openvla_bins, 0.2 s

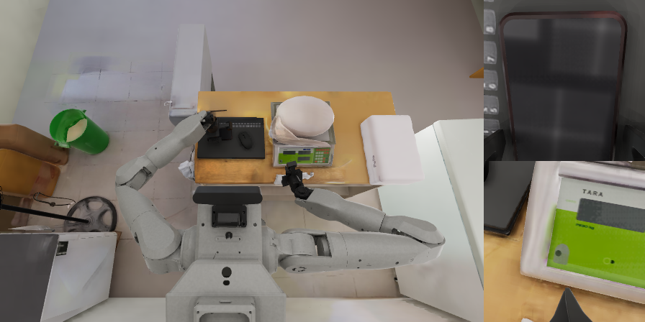R 229 40 1212, -20 -56 81, 97 -24 7, 0. L -142 -153 1326, 15 25 96, 9 96 -26, 88. Camera 1338, 0 -30 -95

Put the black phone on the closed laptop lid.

128 128 128 128 128 128 0 127 126 123 128 128 128 255
